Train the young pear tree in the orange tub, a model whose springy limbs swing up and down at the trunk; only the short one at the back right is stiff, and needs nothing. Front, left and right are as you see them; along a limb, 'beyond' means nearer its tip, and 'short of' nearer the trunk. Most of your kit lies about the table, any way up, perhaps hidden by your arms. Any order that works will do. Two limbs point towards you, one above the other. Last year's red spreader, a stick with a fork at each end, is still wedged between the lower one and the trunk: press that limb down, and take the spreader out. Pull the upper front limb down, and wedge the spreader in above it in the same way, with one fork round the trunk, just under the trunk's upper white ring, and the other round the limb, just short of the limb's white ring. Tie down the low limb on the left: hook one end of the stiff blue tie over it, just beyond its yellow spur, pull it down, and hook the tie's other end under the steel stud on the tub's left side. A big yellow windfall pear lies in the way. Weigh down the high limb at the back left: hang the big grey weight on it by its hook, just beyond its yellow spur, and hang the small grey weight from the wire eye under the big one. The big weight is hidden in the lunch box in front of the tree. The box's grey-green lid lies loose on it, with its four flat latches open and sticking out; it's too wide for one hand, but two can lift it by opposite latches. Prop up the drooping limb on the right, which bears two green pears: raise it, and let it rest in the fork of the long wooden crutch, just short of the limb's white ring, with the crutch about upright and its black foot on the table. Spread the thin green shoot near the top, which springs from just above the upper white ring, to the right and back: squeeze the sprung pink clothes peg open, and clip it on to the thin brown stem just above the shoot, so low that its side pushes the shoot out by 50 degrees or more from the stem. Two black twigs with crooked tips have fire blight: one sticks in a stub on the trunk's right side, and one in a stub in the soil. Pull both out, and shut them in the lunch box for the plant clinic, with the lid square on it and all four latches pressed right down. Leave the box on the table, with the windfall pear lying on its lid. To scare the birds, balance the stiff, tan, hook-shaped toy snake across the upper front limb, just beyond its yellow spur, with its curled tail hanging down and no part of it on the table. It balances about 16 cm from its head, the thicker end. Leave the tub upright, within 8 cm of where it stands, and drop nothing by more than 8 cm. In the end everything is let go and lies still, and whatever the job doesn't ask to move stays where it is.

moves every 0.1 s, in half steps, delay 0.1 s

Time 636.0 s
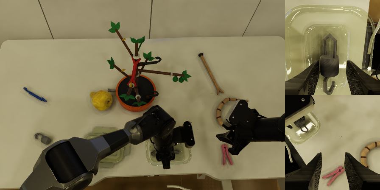C560 R563682324456585529555500584035 L526711316517598494509493401041

L507520502
L505514503
L504504505502498499500
L503498510503498497500
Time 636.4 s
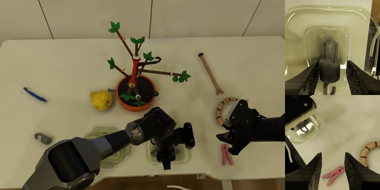C560 R563682324456585529555500584035 L526713316517598494509493401041

L503498510503498497460
L503500510503498497460
L500500508502498499472
L500500508502498499472
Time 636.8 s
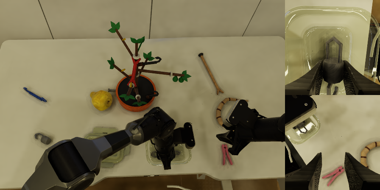C560 R563682324456585529555500584035 L527713316518598495509493401028

L500500508502498499472
L502484506
L501468504
L501436504
L499408504
L499412503
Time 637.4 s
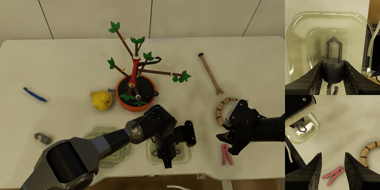C560 R563682324456585529555500584035 L527706316518598494509493401028

L497430503
L497464503
L497488505
L497496505
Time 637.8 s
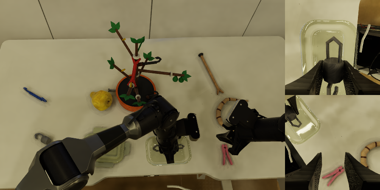C560 R563682324456585529555500584035 L527698316519598495509493401028

L498496507
L498496507
L498496507
L498496507
L498496507
L499498504
hold
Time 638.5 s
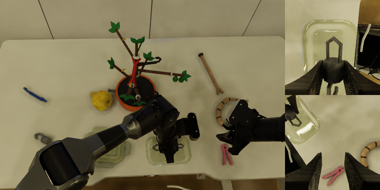C560 R563682324456585529555500584035 L527698317519598495509494401028

hold
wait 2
R492490509507508502500 L492482496499492496490
R485478519513516502500 L487462492497486490490
R468454539525530507500 L472418484492470481490
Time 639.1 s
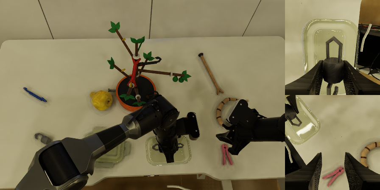C560 R562681325456584531556499583035 L526696316519598496512494401028

R454434554535544512500 L464384480489458472490
R440422556539550524500 L464358490488444460490
R431416555537552532500 L465348502487438452490
R424416545532550542500 L468346518485432446490
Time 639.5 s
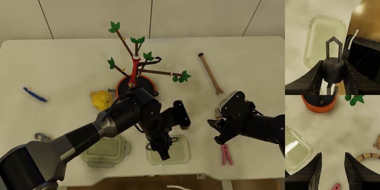C560 R555671333459574553571491569035 L520678314533594497531486406028

R420416538530548549500 L469348528485430444490
R413428529522546556500 L467352544482428441490
R407440525515544562500 L464356553479428439490
R402450522510546572500 L454358569477426438490
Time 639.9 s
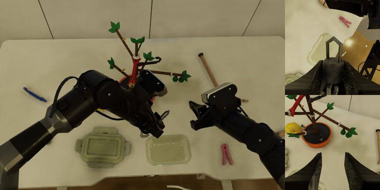C560 R540659339457554572587503549035 L514653319558581508558467425028

R400458523505548578500 L449360579476426436490
R412476527502554581500 L441374587472426436490
R422486533500556582500 L435384595470426436490
R440496542505560582500 L431420601461426437490
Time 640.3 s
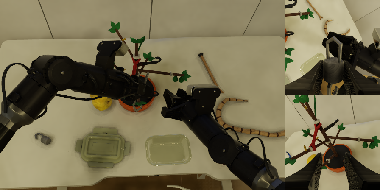C560 R523655342459536584588540526035 L505633332573563526567438459028

R452498546510562579500 L429450608456428438490
R469502547517564574500 L429476608450432440490
R479504546522562571500 L430494605446436439490
R492502536521550554500 L436524604442440441490
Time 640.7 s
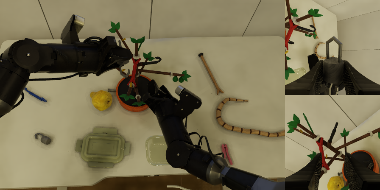C560 R514658350479520596569573500035 L492624348577548543552414503028

R499498525521538540500 L440542604439442439490
R501492510515522522500 L448564602435444440490
R503486503510510512500 L454578600434446441490
R501486497508504504500 L466596594435452447490
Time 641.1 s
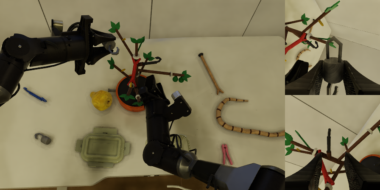C560 R513660355496510599551586493035 L483633365575541553512414549028

R499486496507502502500 L476608591438458450490
R499484496506500500500 L485592572452468460490
R499486496 L491572553464476471490
R499486496 L493538531480484483490
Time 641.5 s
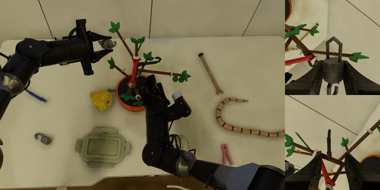C560 R514660355496510599551586493035 L480648375573541554486431571028

R499486496 L493514519491490492490
R499486496 L493500513499494496490
R499486496 L495498510501494496490
R499486496 L495498510
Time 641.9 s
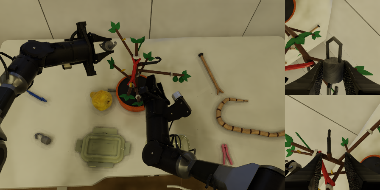C560 R514660355496510599551586493035 L480651377573541554481436575028

R499488496 L495500510
R499490498 L492502509
R497492499 L492502509
R497492499 L494502508
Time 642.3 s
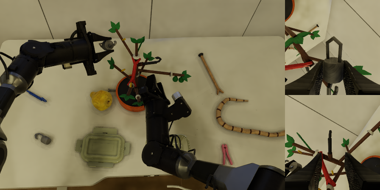C560 R514659354496509600551586494035 L480650377573541555480436574028

R497492499 L494502508
R499492498 L494502508
R499494498 L494502508
R497494499 L494502508
R497492499 L494502508
R499492498 L495502506
R497494499 L495504504
R497494499 L497504503
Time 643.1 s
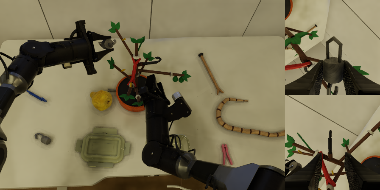C560 R514659354496509600551586494035 L480650378573540556478436574028

R499492498 L498506501
R499492498 L498506501
R497494499 L498504501
R497494499 L498506501
R499492498 L498506501
R499492498 L498504501
R497494499 L498504501
R497494499 L498504501
R499492498 L506512500495506506490
R499492498 L515518500492510509490
R499494498 L521520508490510509490
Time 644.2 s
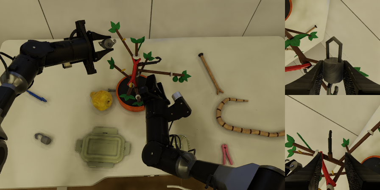C560 R514659354496509600551586494035 L480651379572541556479436574028

R497494499 L524516516490510509490
R497492499 L527508519492508507490
R497492499 L527502519495506506490
R499492498 L524500518497504503490
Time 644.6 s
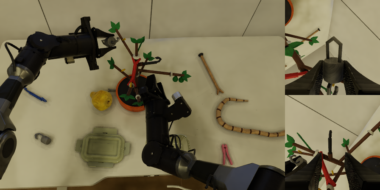C560 R514659354496509600551586494035 L482653383572546552483438577028

R497492499 L522500518
R497494499 L509514514494504495490
R497494499 L495526510491504492490
R499492498 L490532507489504491490
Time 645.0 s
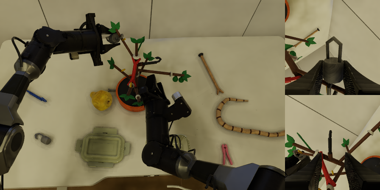C560 R514659354496509600551586494035 L485654387573546551483440578028

R499492498 L488528508491502490490
R497494499 L493526504483502480490
R497494499 L497526499477502472490
R499492498 L501528496470502463490
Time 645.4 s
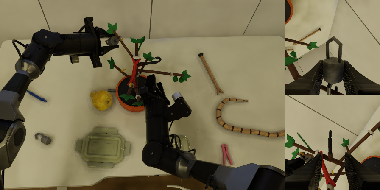C560 R514659354496509600551586494035 L483660388577543547478449583028

R497492499 L502528493467504462490
R497492499 L502522493475502474490
R497492499 L500520494478502475490
R499492498 L502518493478502477490
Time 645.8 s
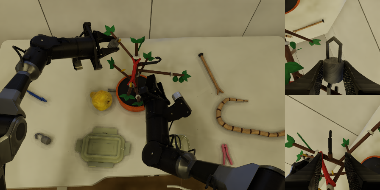C560 R514659354496509600551586494035 L483663388583535542470464588028

R499492498 L501520491478504475490
R499494498 L501520491478504477490
R499494498 L501518491481504481490
R499496498 L499508496488500487490
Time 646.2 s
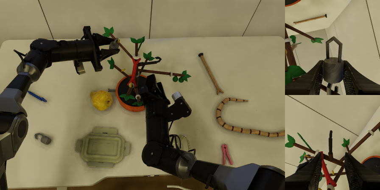C560 R514659354496509600551586494035 L484665388587529539467476591028

R499496498 L496500501494498494490
R499496498
R499496498
R499496498
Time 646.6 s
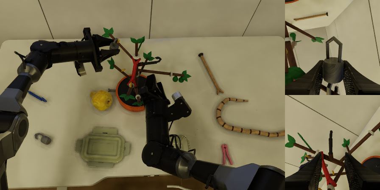C560 R514659354496509600551586494035 L484666388588528539466478592028

hold
hold
hold
hold
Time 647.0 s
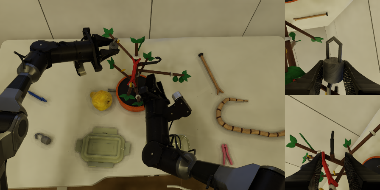C560 R513658354496508600551586495035 L483665388588528539466479592028

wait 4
L501502497500502500516
L501500497500502500516
L501500497500502500514
L503502497
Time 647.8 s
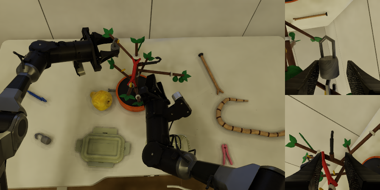C560 R514659354496508600551586495035 L483665389588528539465479592043

L505500496
L505502496
L505502496
L498494488503504501500
L489486478504506501500
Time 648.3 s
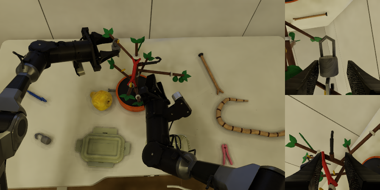C560 R514659354496508600551586495035 L483665388588528539465480592043

L467480466503506501500
L448476462505506503500
L451480465503504503500
L462486472504504505500
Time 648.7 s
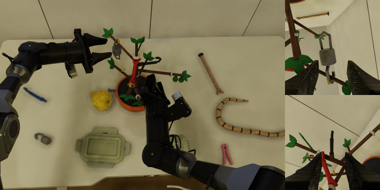C560 R514659354496508600551586495035 L475663384588527539466480592043

L472502471504506511500
L475518466504508520500
L456544445504512539500
L433564426504516553500
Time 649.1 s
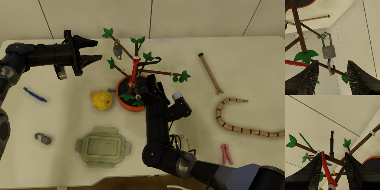C560 R514659354496508600551586495035 L469664380586534537469477592043

L414576412503522564500
L408582405500526569500
L408586399499530570500
L407586397496532568500
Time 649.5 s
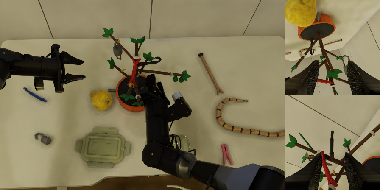C560 R514659354496508600551586495035 L454675365574561528488470595043

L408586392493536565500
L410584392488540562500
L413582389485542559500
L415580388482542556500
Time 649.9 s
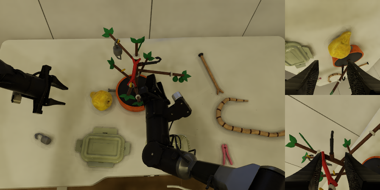C560 R514659354496508600551586495035 L440688348554584512516477596043

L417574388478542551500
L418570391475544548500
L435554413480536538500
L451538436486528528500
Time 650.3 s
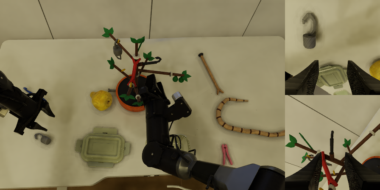C560 R514659354496508600551586495035 L429698333535593493536493593043

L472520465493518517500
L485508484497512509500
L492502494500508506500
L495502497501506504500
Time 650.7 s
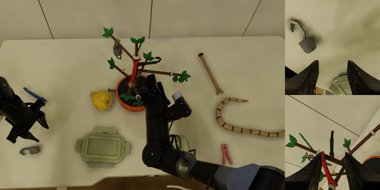C560 R514659354496508600551586495035 L425702327527595486543501590043

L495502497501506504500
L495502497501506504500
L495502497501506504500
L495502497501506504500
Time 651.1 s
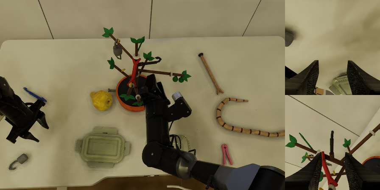C560 R514659354496508600551586495035 L425702327527595486544501590043

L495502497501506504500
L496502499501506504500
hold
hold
